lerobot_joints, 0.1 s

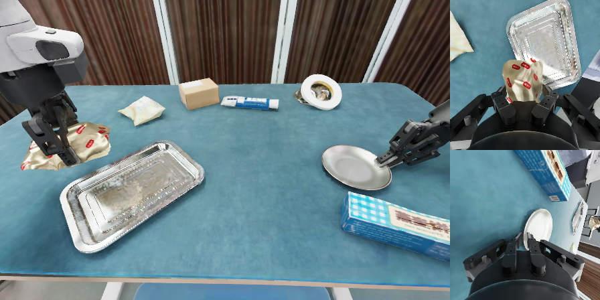R joints -19 25 -10 -131 43 122 65, 406 -352 21, -8 64 -77, -10 76 64, 13. L joints 10 -8 -5 -163 -3 155 28, 363 284 93, 1 -1 -100, -91 -42 0, 80. Camera 82 -22 335, 75 5 -66, 4 -100 -3
{"right_j1.pos": -18.8, "right_j2.pos": 25.4, "right_j3.pos": -9.5, "right_j4.pos": -131.4, "right_j5.pos": 43.3, "right_j6.pos": 121.7, "right_j7.pos": 65.0, "right_grip.pos": 15, "left_j1.pos": 9.9, "left_j2.pos": -7.7, "left_j3.pos": -4.9, "left_j4.pos": -162.9, "left_j5.pos": -2.5, "left_j6.pos": 155.5, "left_j7.pos": 27.7, "left_grip.pos": 94}

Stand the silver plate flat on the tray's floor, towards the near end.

{"right_j1.pos": -18.9, "right_j2.pos": 26.1, "right_j3.pos": -9.6, "right_j4.pos": -130.8, "right_j5.pos": 43.3, "right_j6.pos": 121.5, "right_j7.pos": 64.8, "right_grip.pos": 8, "left_j1.pos": 10.6, "left_j2.pos": -11.1, "left_j3.pos": -4.6, "left_j4.pos": -163.7, "left_j5.pos": -1.7, "left_j6.pos": 152.5, "left_j7.pos": 29.3, "left_grip.pos": 94}
